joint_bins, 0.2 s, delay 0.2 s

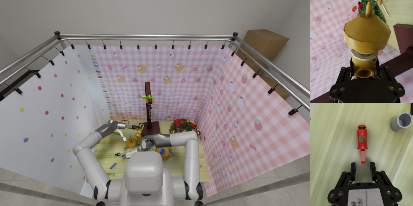R joints 91 13 -112 -101 59 35 28, 261 123 56, -17 43 -88, 92 40 2, 29. L joints -90 42 117 -64 62 -43 59, 492 99 200, 1 -97 -24, 37 23 -90, 36. Camera -113 -31 1173, 69 0 -72, 0 -100 1

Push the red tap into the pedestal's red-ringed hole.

126 124 127 133 128 128 128 81 128 128 128 128 128 128 128 89
